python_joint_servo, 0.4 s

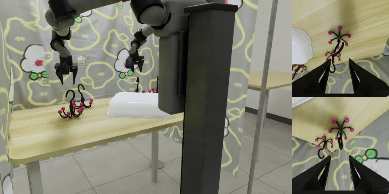R joints -79 7 -95 -42 -12 -2 -59, 599 -144 188, 25 -31 -92, 78 62 0, 51. L joints -52 57 -50 -87 -113 -68 5, 458 322 180, 15 -4 -99, 33 94 1, 50. Camera -679 560 392, 83 -50 -25, -52 -86 0
right.servo_j([-1.384, 0.121, -1.654, -0.729, -0.203, -0.027, -1.032])
right.gripper.move(0.051)
left.servo_j([-0.913, 0.989, -0.879, -1.527, -1.973, -1.192, 0.092])
left.gripper.move(0.050)

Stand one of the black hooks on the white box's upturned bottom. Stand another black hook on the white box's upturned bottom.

right.servo_j([-1.382, 0.104, -1.679, -0.727, -0.236, -0.015, -1.009])
right.gripper.move(0.052)
left.servo_j([-0.914, 0.987, -0.878, -1.527, -1.973, -1.191, 0.108])
left.gripper.move(0.052)
